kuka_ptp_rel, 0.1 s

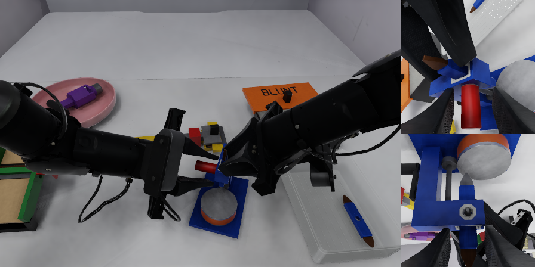R joints 21 94 -40 76 34 64, 277 -77 118, 23 68 -70, -95 32 0, 30. L joints -30 117 -47 61 -48 28, 283 -41 89, 18 -87 -46, -67 23 -70, 35. Camera -2 -16 427, 74 -4 -67, -5 -100 0

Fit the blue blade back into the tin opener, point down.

R: GRIP(31.6)
L: PTP_REL {A1 -0.04, A2 -0.01, A3 0.05, A4 -0.13, A5 -0.01, A6 0.12}
L: GRIP(35.6)
